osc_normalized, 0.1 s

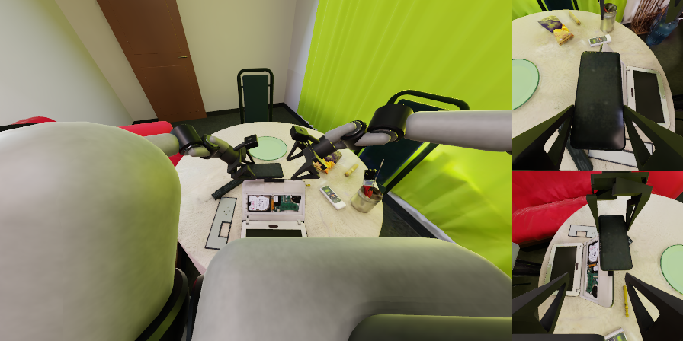R 399 -53 271, 0 68 -73, 100 0 0, 89. L 440 80 218, 5 -69 -72, -100 -7 1, 77. Base. Camera 61 61 602, 70 1 -71, 0 -100 -1

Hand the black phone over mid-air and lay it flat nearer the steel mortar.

[0.000, 0.000, 0.000, 0.000, 0.000, 0.000, -1.00, -0.092, -0.071, 0.028, 0.002, 0.005, -0.044, 0.19, 0.000, 0.000, 0.000]
